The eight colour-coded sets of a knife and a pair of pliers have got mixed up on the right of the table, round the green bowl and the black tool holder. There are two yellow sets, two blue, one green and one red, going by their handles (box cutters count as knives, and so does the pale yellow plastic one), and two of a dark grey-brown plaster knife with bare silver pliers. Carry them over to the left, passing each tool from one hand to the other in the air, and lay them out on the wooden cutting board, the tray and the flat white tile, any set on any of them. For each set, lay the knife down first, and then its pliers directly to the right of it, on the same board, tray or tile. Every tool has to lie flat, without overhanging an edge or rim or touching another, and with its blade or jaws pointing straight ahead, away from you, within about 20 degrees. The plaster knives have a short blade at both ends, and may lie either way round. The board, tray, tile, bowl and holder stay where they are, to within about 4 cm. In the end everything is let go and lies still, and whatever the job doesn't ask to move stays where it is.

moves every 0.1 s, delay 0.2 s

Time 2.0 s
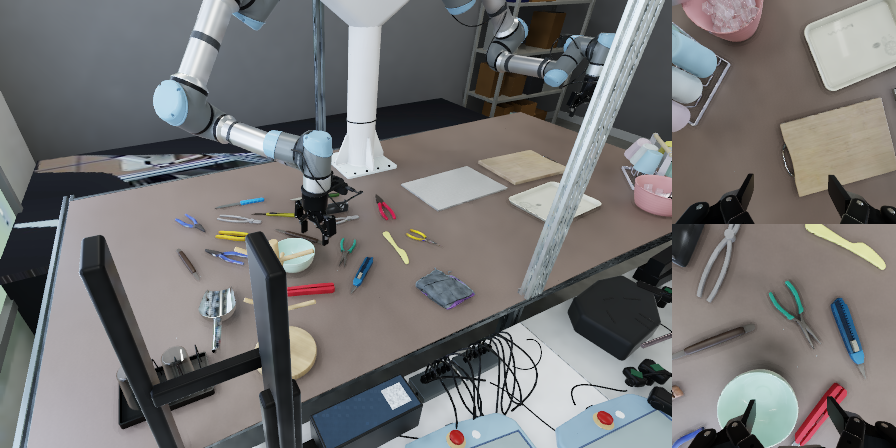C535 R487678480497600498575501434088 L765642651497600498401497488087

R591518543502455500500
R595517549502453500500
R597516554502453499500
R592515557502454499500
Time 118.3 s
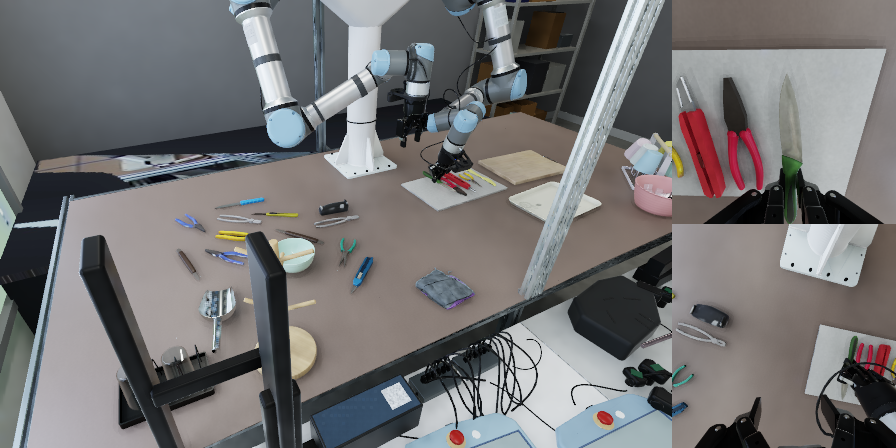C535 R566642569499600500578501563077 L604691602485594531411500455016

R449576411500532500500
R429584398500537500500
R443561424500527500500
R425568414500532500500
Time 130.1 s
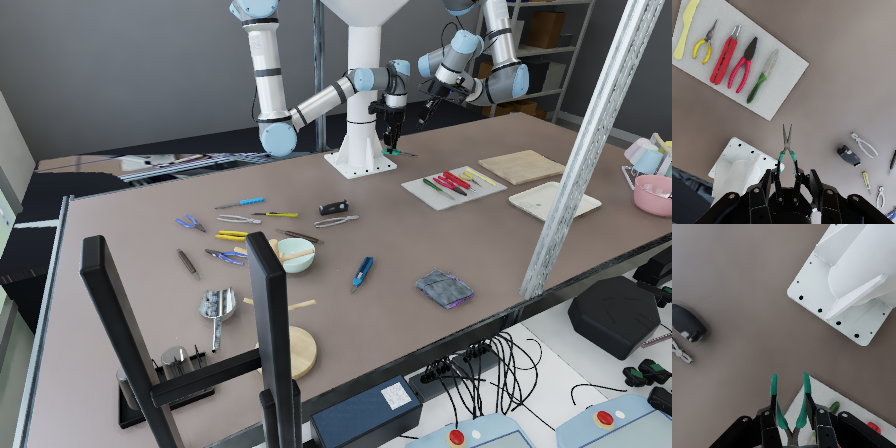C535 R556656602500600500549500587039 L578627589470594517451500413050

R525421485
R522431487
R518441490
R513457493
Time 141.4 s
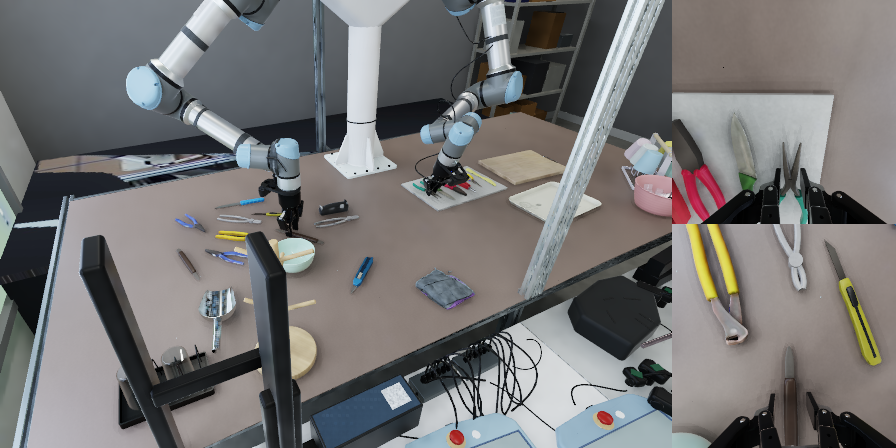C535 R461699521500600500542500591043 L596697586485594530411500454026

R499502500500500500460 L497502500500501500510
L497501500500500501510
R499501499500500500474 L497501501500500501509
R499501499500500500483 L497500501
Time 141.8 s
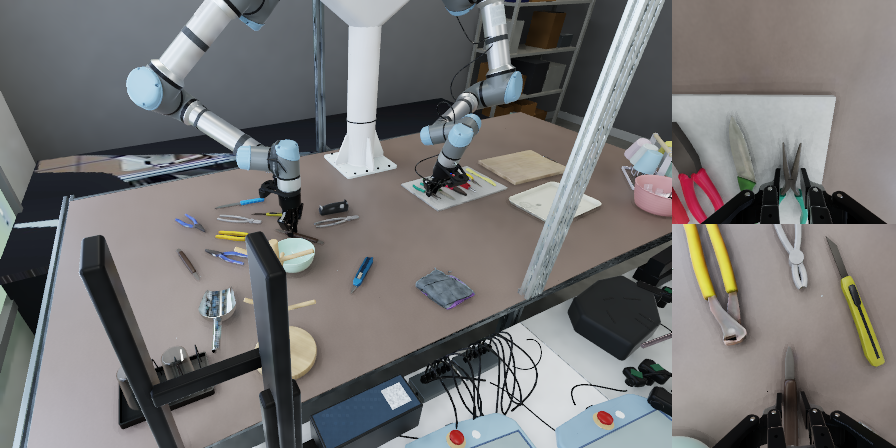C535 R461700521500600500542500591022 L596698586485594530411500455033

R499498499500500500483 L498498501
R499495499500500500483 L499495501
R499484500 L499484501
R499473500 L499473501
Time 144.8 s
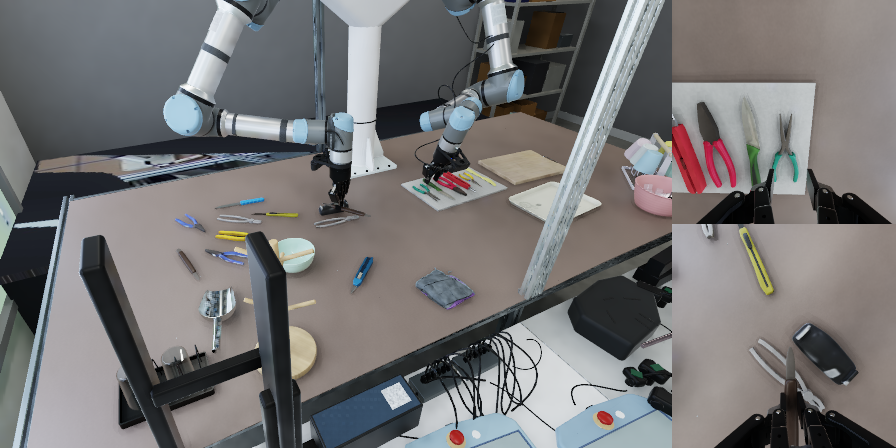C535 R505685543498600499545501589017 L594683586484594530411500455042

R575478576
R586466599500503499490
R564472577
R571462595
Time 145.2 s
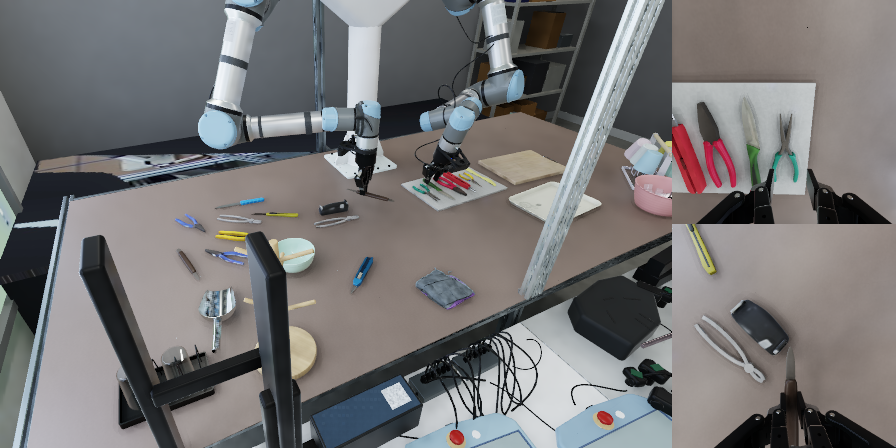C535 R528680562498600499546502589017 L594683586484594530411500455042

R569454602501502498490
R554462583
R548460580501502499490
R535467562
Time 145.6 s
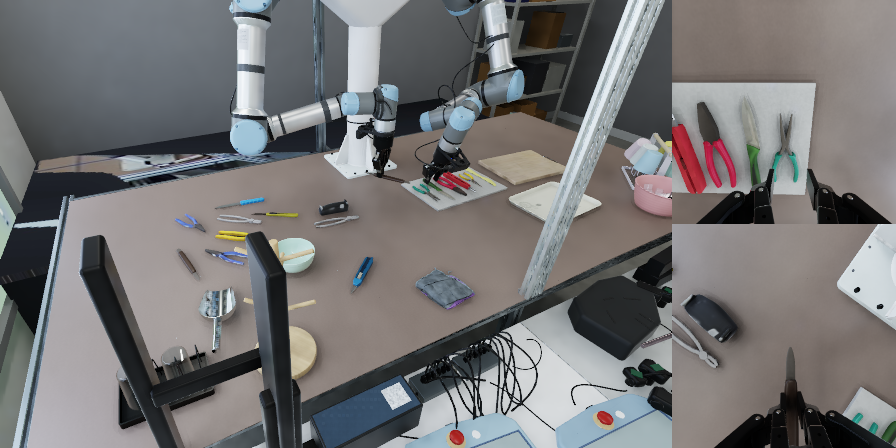C535 R545672583499600499548501588017 L594683586484594530411500455042

R524476544
R515485528
R508492516
R504496508
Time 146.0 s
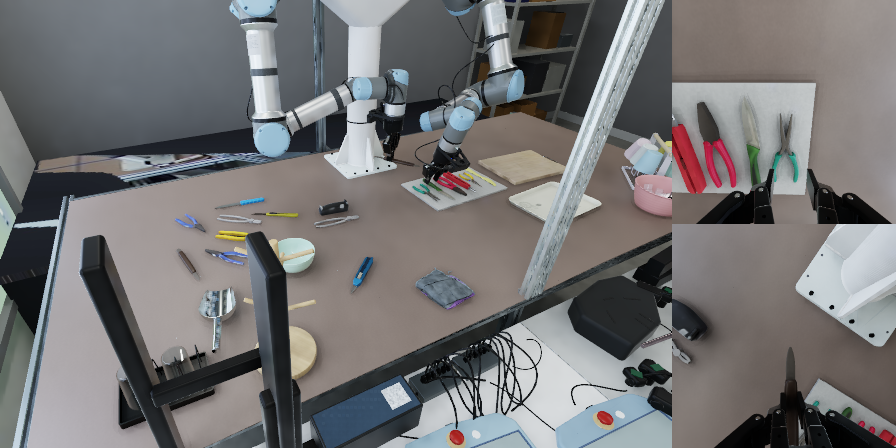C535 R554664599499600500549500587017 L594683586484594530411500455042

R502498504
R501499503
hold
hold
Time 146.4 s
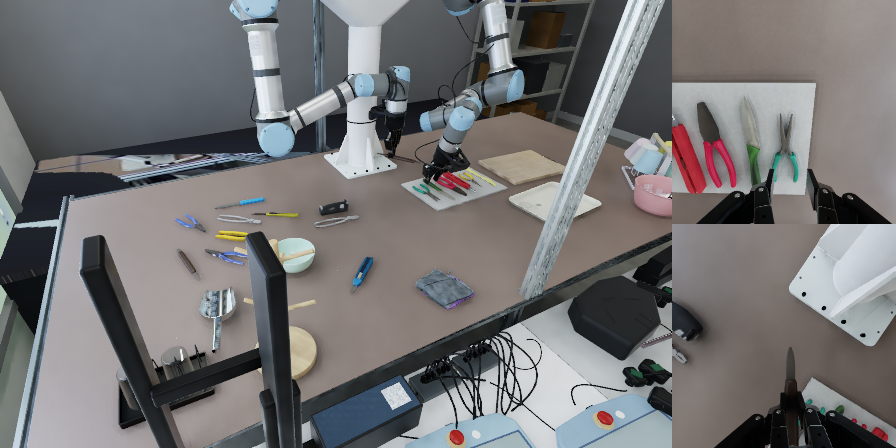C535 R556663601499600500549500587017 L594683586484594530411500455042

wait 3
L497493499500498500500
L490476497500493500500
L481450494499486499500
L471420492499477499500
L464395494498470499500
L461377499499465500500
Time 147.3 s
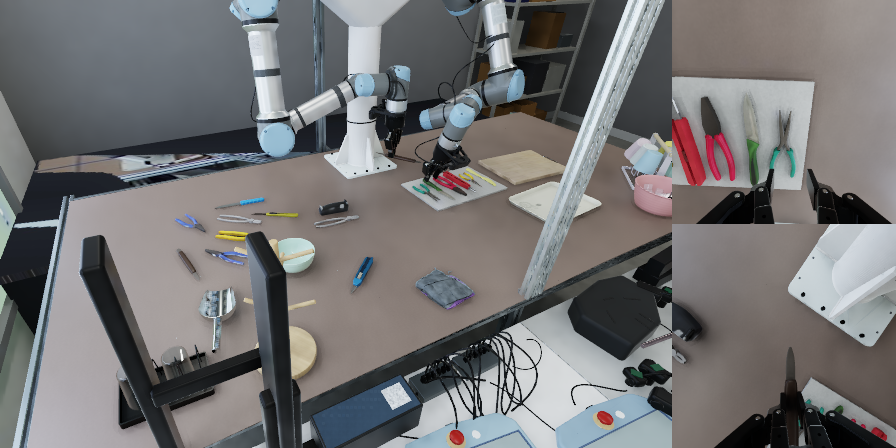C535 R556662602499600500549500587017 L593678586483594530413501450042

L469401501499472500500
L472399507500471501500
L475404512500472501500
L478409515501473502500
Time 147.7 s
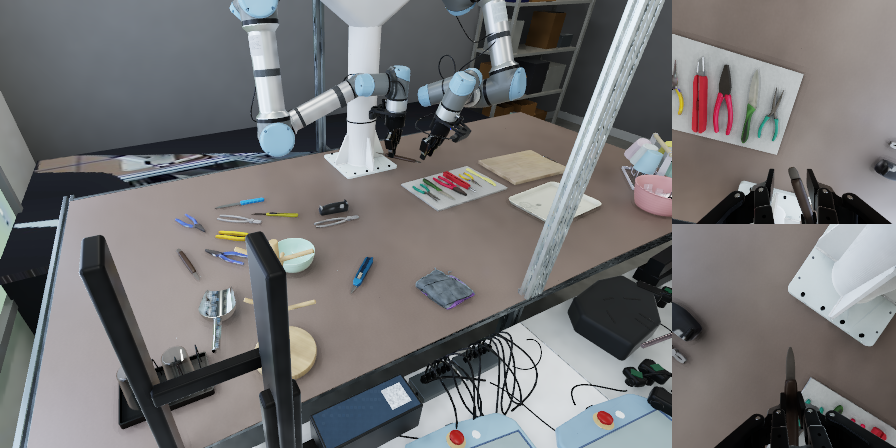C535 R556662602500600500549500587017 L584653585477595524429501430042

L483425514501478502500
L489448511501485501500
L493468507500491501500
L496482504500495501500
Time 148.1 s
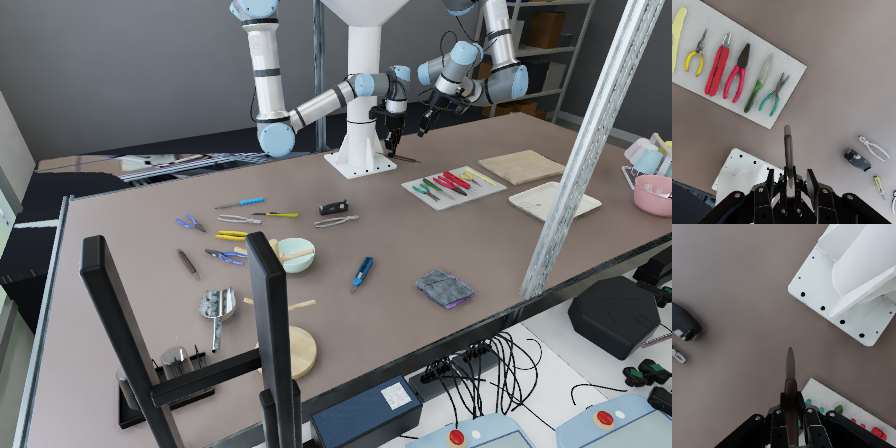C535 R556663602500600500549500587017 L579633588472594519446500416042

L497491502
L498495501
L499497500
L499498500
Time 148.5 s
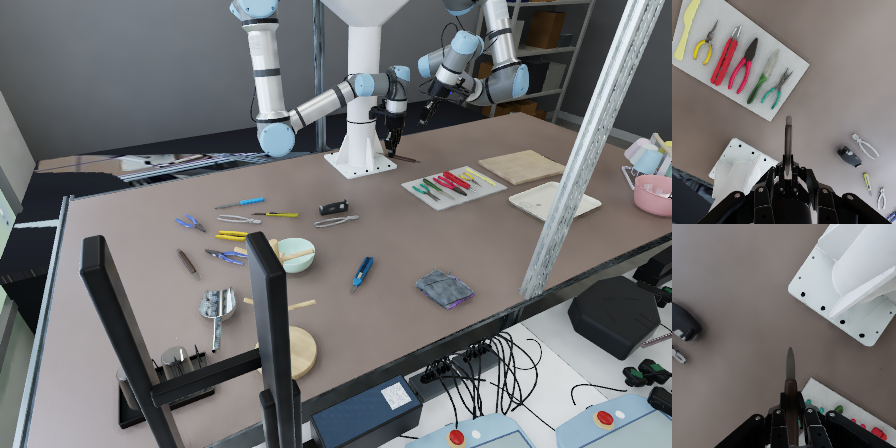C535 R556663602499600500549500587017 L578627589470594517451500413042

hold
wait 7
R507479495
R514457491
R522436487500499499490
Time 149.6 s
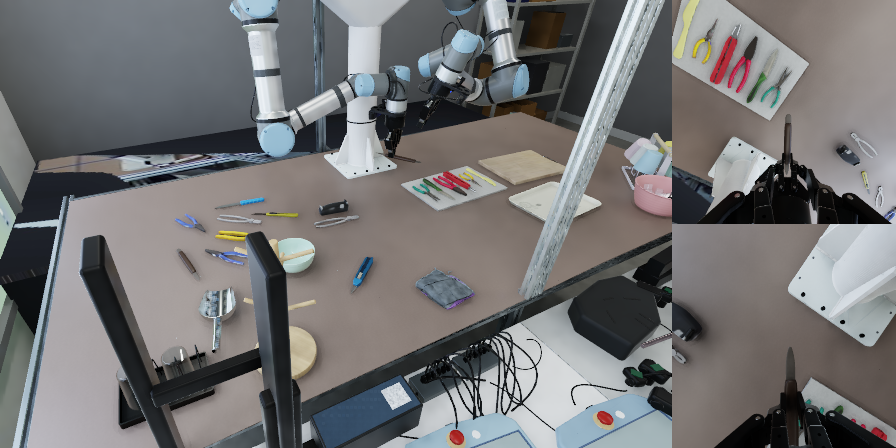C535 R556662602499600500549500587017 L578626589470594517451500413042

R526422485
R528415484500498499490
R522433488
R522432488
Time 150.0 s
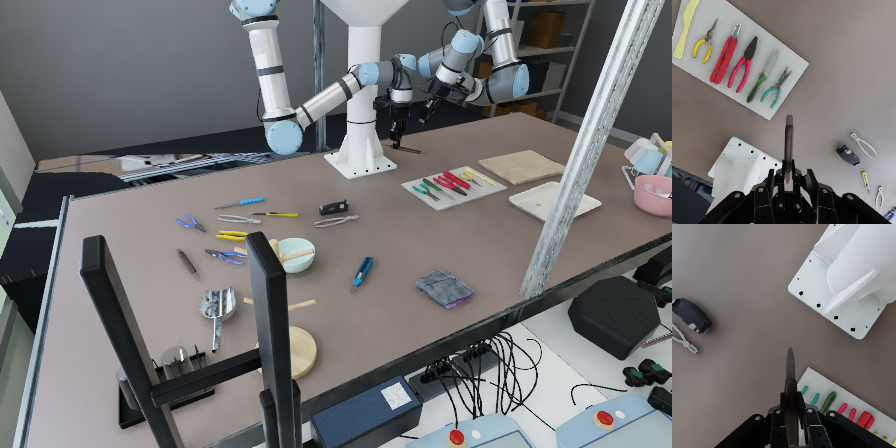C535 R560650599500600500549500587017 L578626589470594517451500413042

R519443490
R517449491
R513461493
R509472495
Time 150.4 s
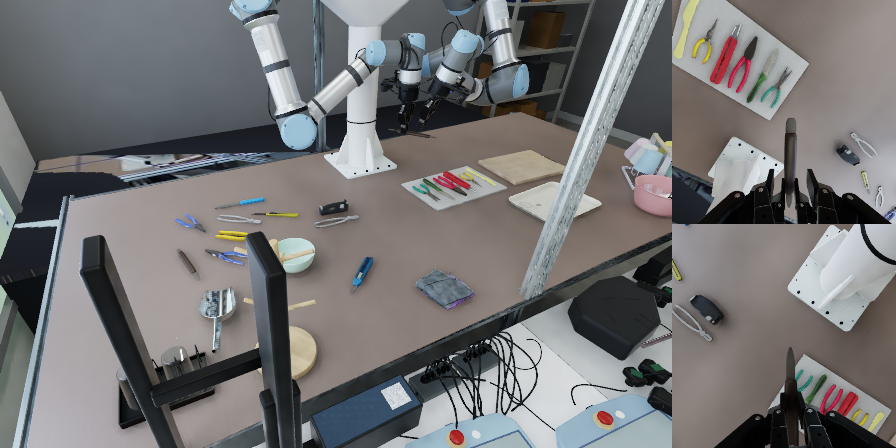C535 R565634596500600500548500588017 L578626589470594517451500413042

R506482497
R504490499
R502495500
R501497500
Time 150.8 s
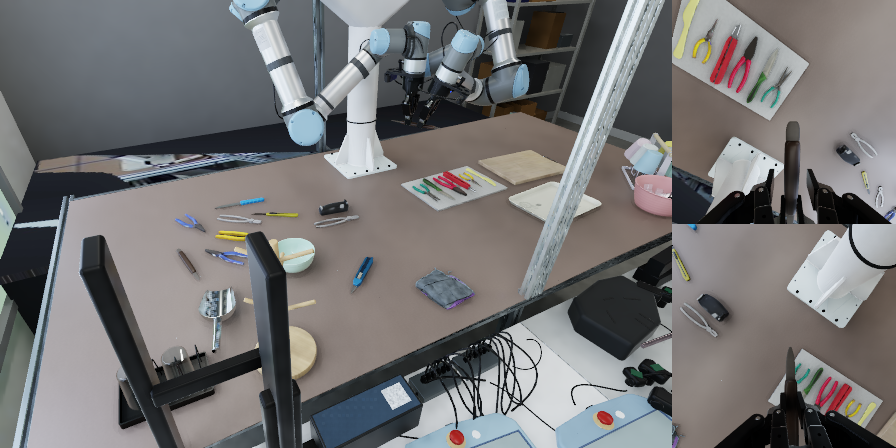C535 R568626594500600500547500588017 L578626589470594517451500413042

hold
hold
L500500500500500500460
L500500500500500500460
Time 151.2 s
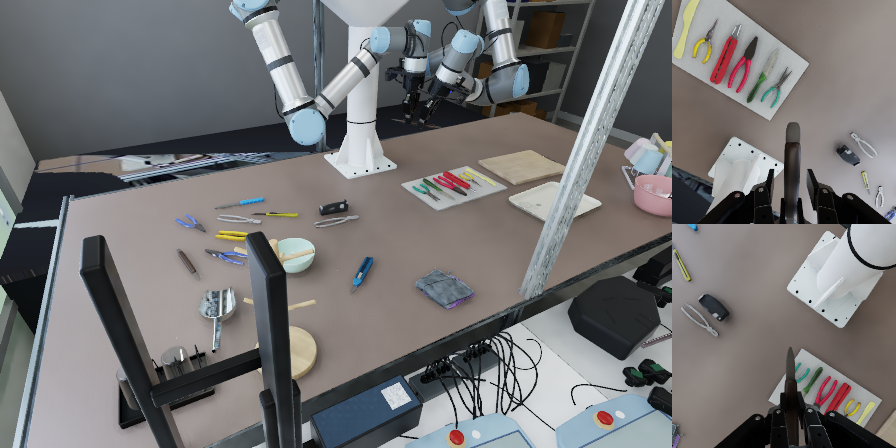C535 R568625594500600500547500588017 L578626589470594517451500413042

L500500500500500500460
hold
L500500500500500500469
L500500500500500499481
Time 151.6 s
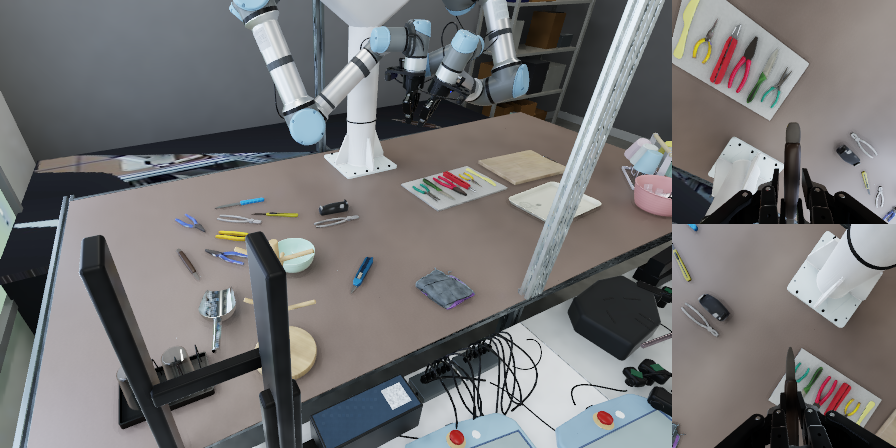C535 R568625594500600500547500588017 L578626589470594517451500413025

L500500500500500499481
R500500499500500500517 L500500500500500499481
R500500499500500500517
R500501499500500500517
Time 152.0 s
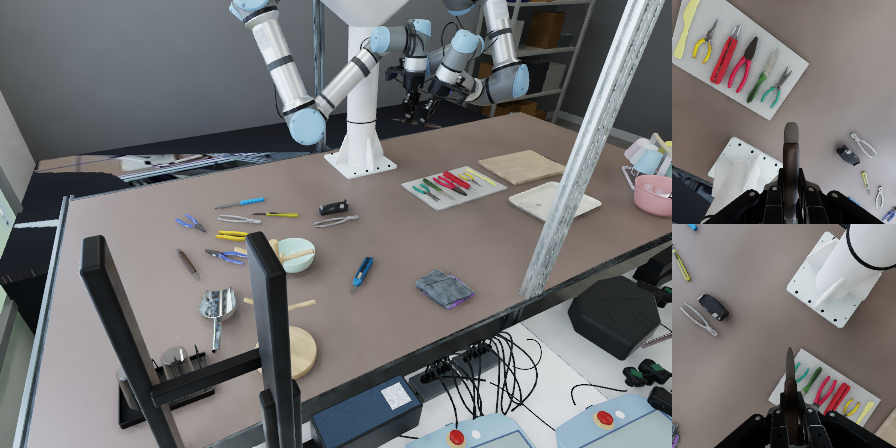C535 R568625595500600500547500588017 L578626589470594517451500413019

R500501500500500500517
R500497500500500500508
R500493500
R500483500
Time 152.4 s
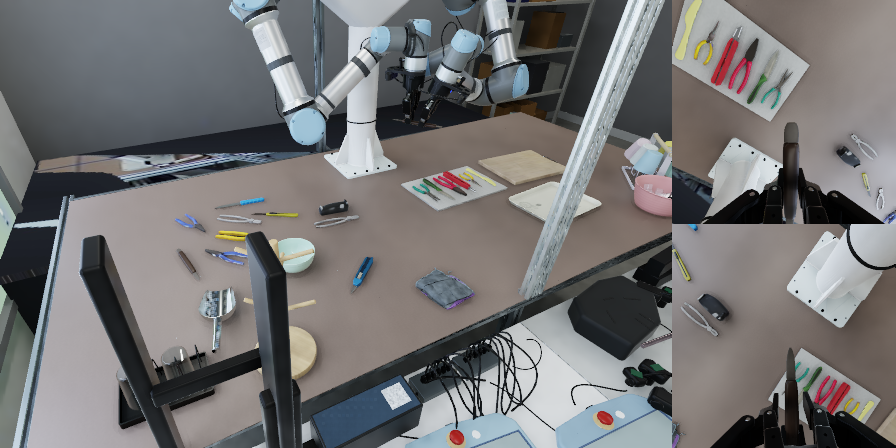C535 R568625594500600500547500588034 L578626589471594517451500413019

R500474500
R500469500500500500528
R500467500500500500528
R500474500500500500528
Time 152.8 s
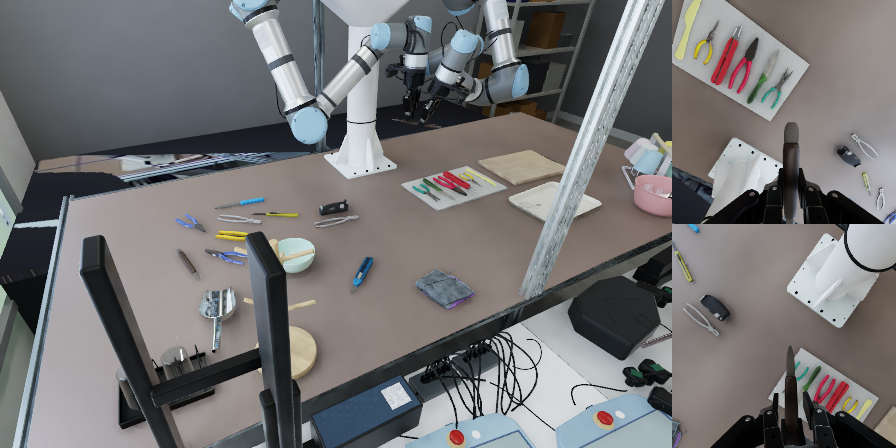C535 R568621594500600500547500588034 L578627589471594517451500413019

R500482500500500500527
R500490500500500500512
R500495500
R500498500
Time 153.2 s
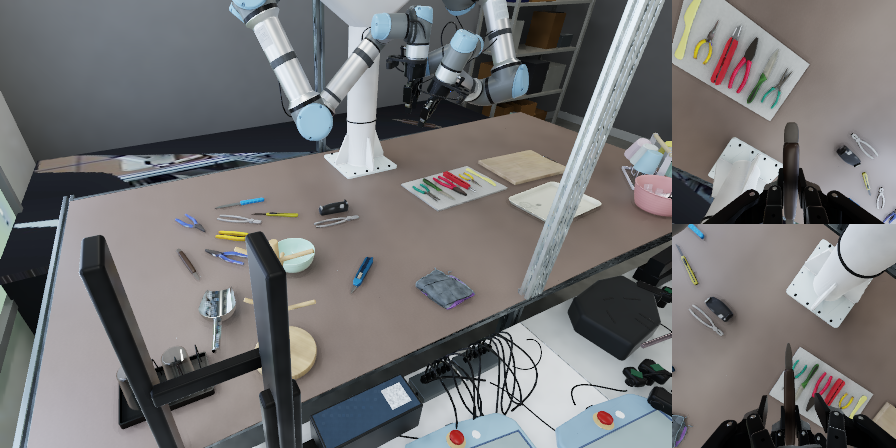C535 R568615594500600500547500588062 L578626589471594517451500413019

hold
hold
hold
hold
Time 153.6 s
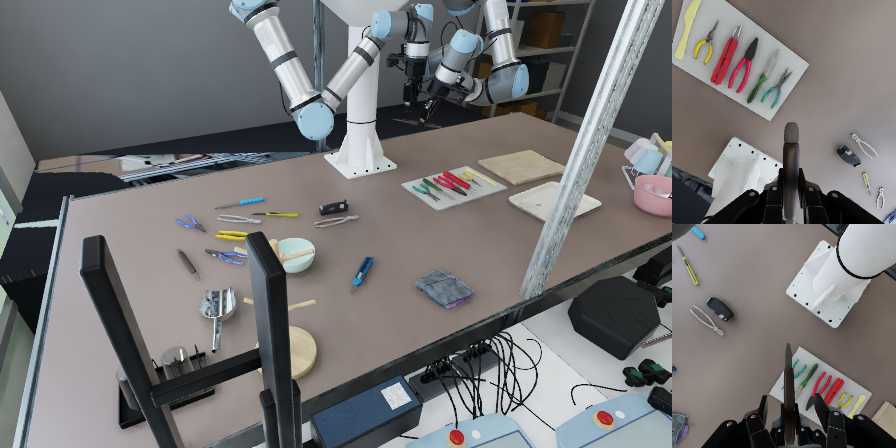C535 R568614594500600500547500588062 L578626589471594517451500413019

L504502499
L513507497500502500490
L527516494499504499490
L546528491499506498490
L566540488498508497490
L587550488498510496490
L607558489498512495490
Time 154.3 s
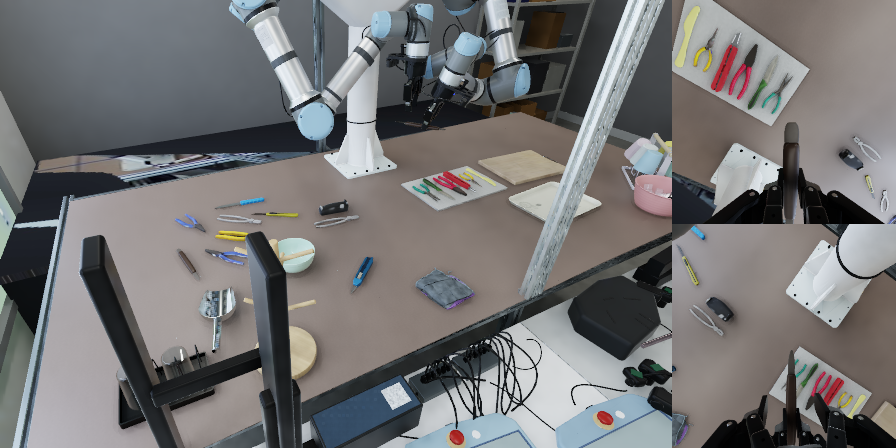C535 R568614594500600500547500588062 L583630588472594517448500414019

L588547492499510496490
L603551496499511496490
L619555502499513496490
L598545504500510497490
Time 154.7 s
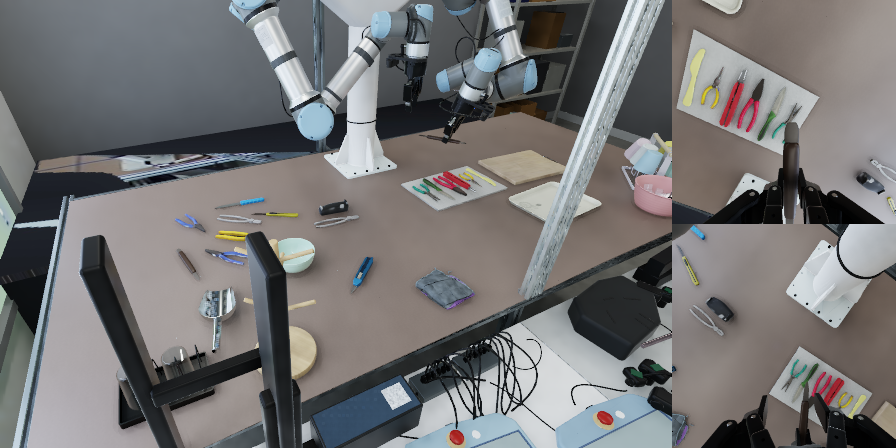C535 R568614594500600500547500588062 L604642585476596518441500419019

L618550511500512497490
L634554521500514497490
L611543519500511498490
L629547531501513498490
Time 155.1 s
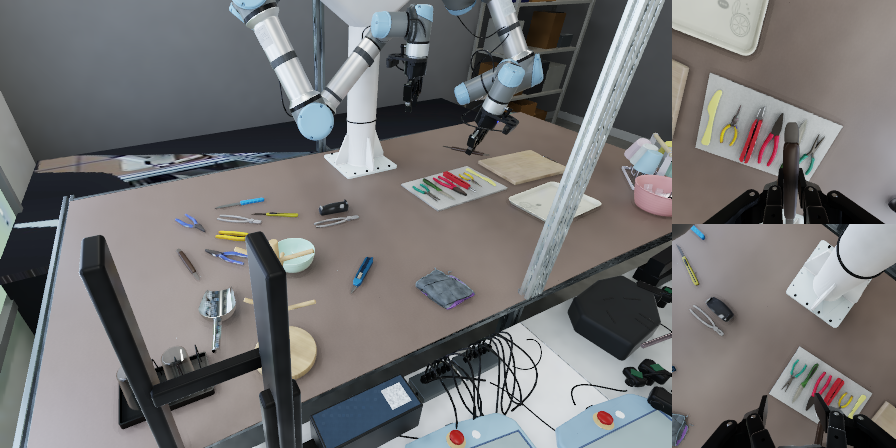C535 R568614594500600500547500588062 L630653585481596519433502425019

L596534525501509498490
L616539538501511499490
L634542553502513499490
L611534546502511500490
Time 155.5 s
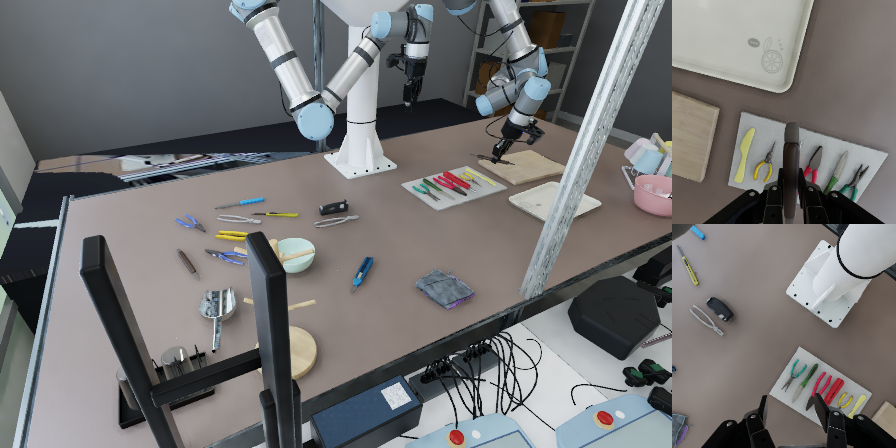C535 R568614594500600500547500588062 L658664591485596521426503433019

L626536562502512500490
L592526548502509500490
L606528564502510501490
L616530579502512502490
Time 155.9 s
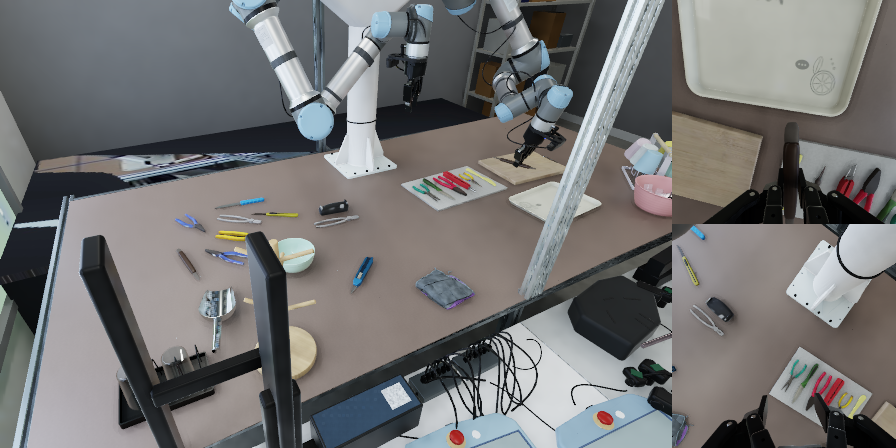C535 R568614594500600500547500588062 L687673601487596524420504440019

L595524567502510502490
L602525581502511502490
L601523591502511503490
L579518575502508502490
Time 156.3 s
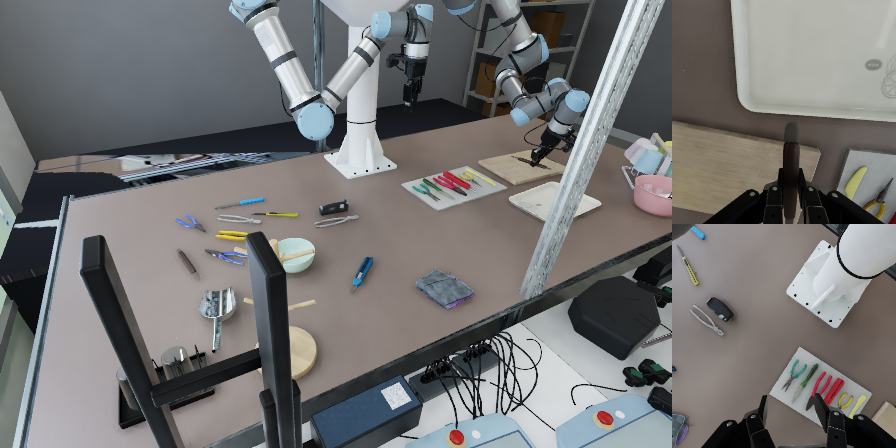C535 R568614594500600500547500588062 L712679617488596527415504448019

L579518583502508503490
L574516587502508503490
L572516590502508504490
L565514587502508504490
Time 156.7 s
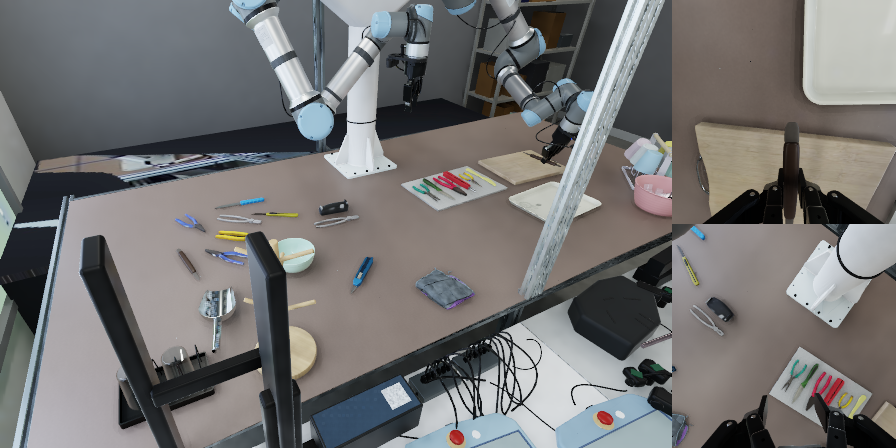C535 R568614594500600500547500588062 L733684635489595529411503455019

L553511576501507504490
L538508558501505503490
L524505539500503502490
L514503523
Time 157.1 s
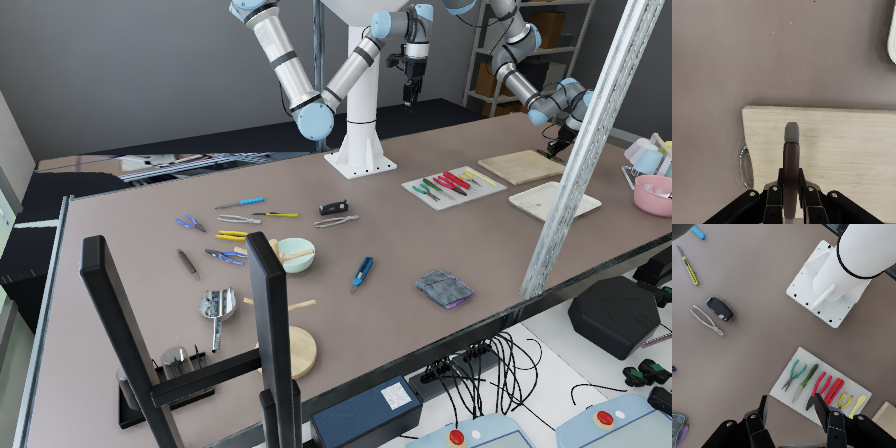C535 R568614594500600500547500588062 L749688655488594531408501461019

L507502513
L504501507
L502501504
L501501502
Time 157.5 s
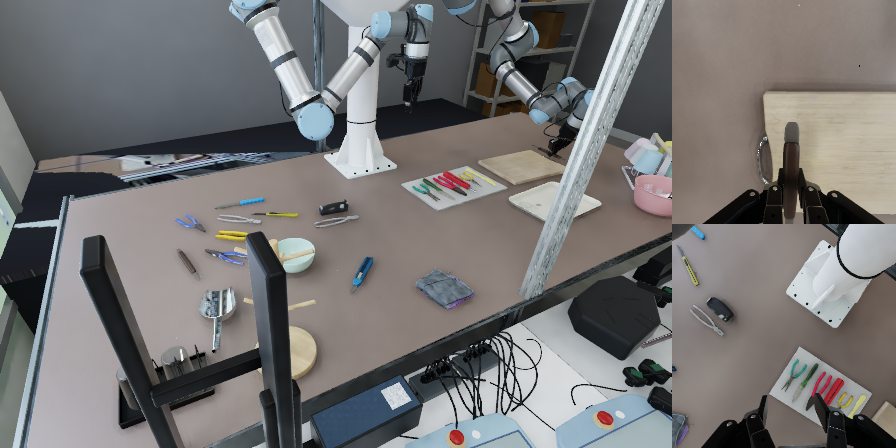C535 R568614594500600500547500588062 L753689662487594532407500463019

L501500502
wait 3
R499504498500499500500
R497515492500496500500
R494532482500493500500
R487552469500488500500
R479572455500484501500
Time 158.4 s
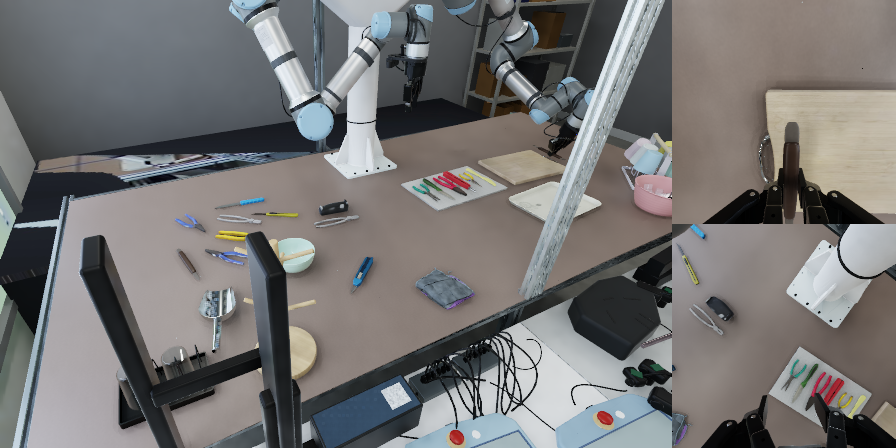C535 R568615594500600500546500589062 L753689663487594532407500463019

R468589443500480501500
R455603432500476501500
R461583445500481500500
R448588439500479500500
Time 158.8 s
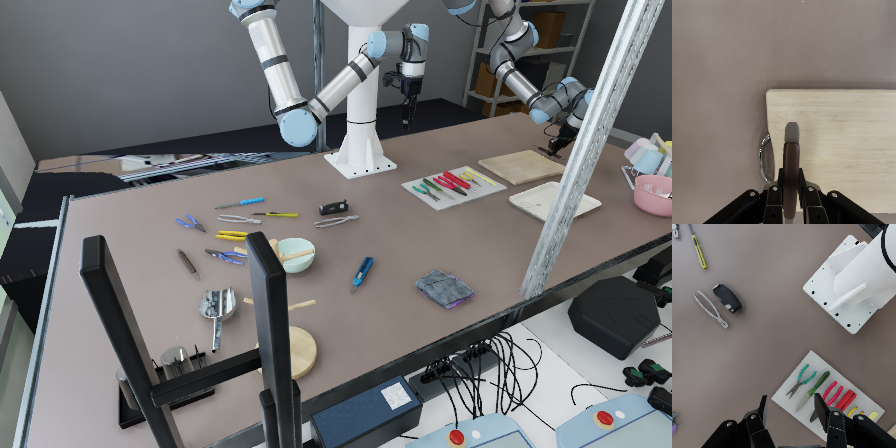C535 R564630585500600500535500594062 L753689663487594532407500463019

R434591434500477500500
R444572446500481500500
R428577440500478500500
R413578437500476500500
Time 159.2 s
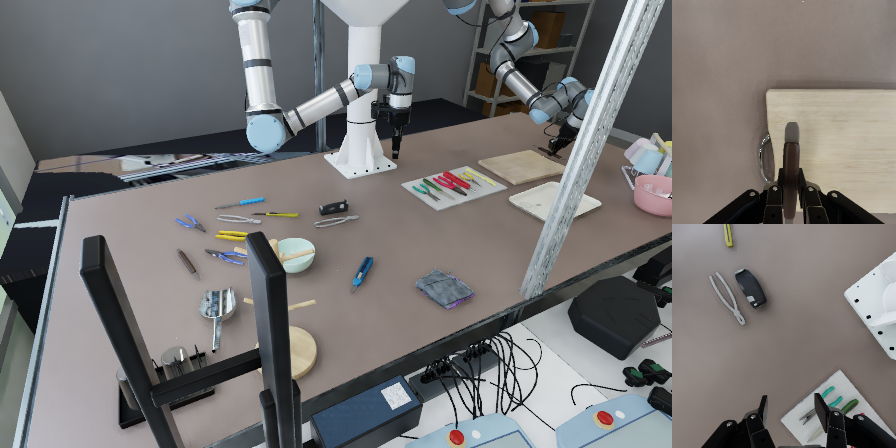C535 R552652570500600500517500598062 L753689663487594532407500463019

R427561450500481500500
R413562447500479500500
R403559448500478501500
R421546459500483501500
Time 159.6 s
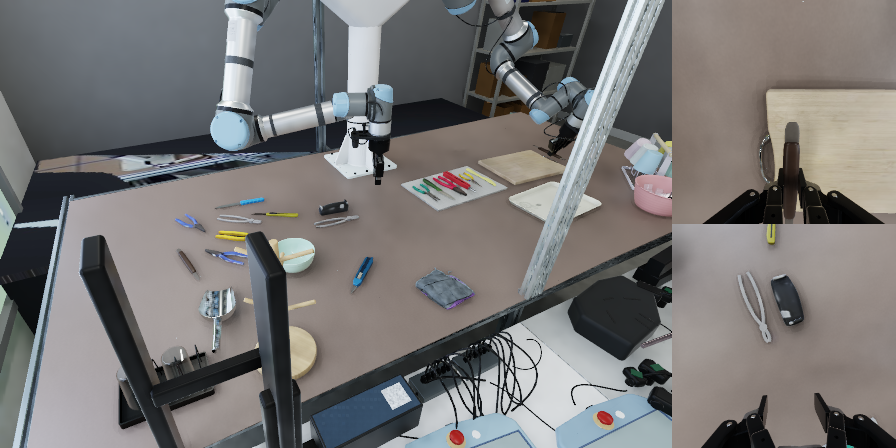C535 R535670557500600500499500600062 L753689663487594532407500463019

R412544459500482500500
R410538463500482500500
R409534465500482500500
R416528470500484500500
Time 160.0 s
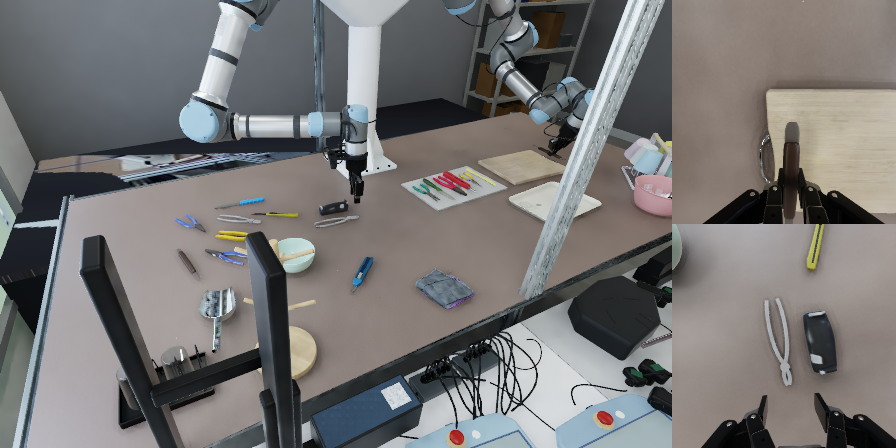C535 R515682546500600500483500599062 L754689663487594532407500463019

R433520478500488500500
R455513486500492500500
R473507492500495500500
R485504496
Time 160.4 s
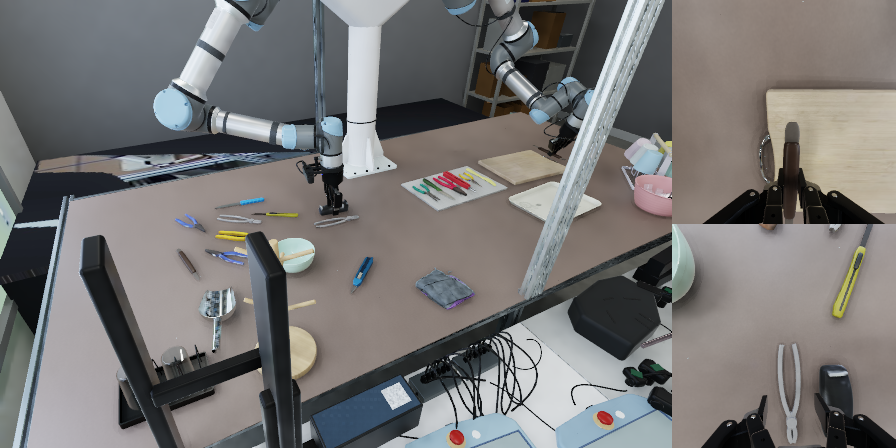C535 R495689539500600500470500595062 L753689663487594532407500463019

R492502497
R495501498
R497501499
R497501499
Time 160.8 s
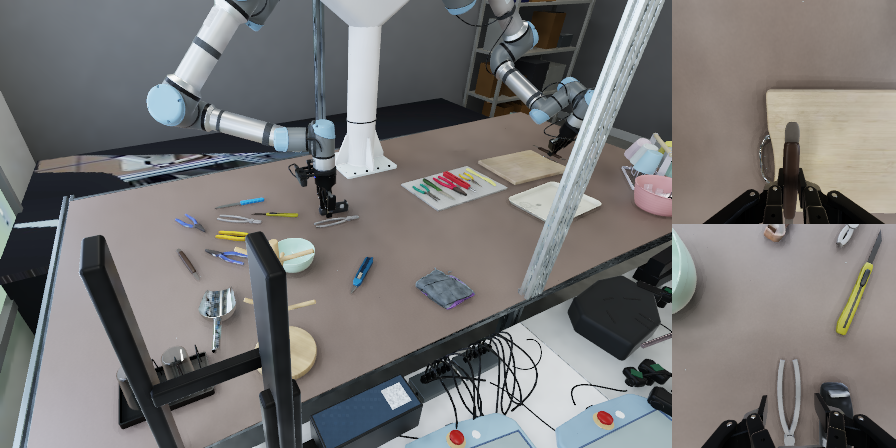C535 R491690538500600500467500594062 L753689663487594532407500463019

R498501499
R498501499
R499507500500501500494 L500503500
R500512500500501500494 L500506500
R502518501500502500494 L500508500
R503520502 L500509500
